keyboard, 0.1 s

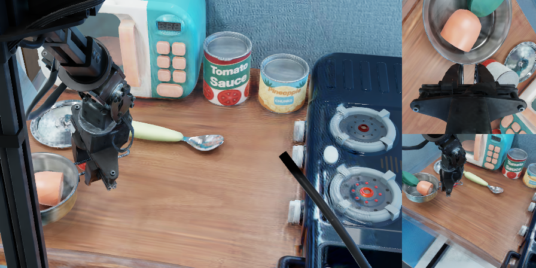R -127 531 539, -20 94 27, -49 -33 81, 20. Camera 590, 0 67 74, 100 0 0

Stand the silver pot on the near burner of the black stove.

> f1 x20
